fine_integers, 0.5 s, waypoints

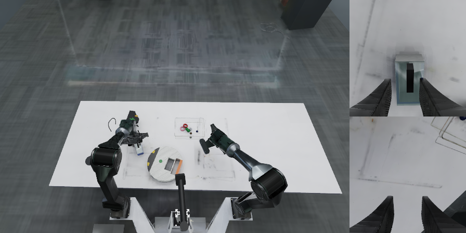R 316 -210 148, 40 -23 -89, 87 39 29, 30. L 326 259 63, -1 0 -100, 34 -94 0, 30. Camera -110 8 1059, 53 2 -85, 1 -100 -2
31605,-20966,14841,15108,21911,530,3002,32622,25913,6288,-30921,-5374,145,3019

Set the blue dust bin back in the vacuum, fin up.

31619,-20963,14867,15104,21906,536,3030,32800,25571,4339,-31020,-5225,-31,2994
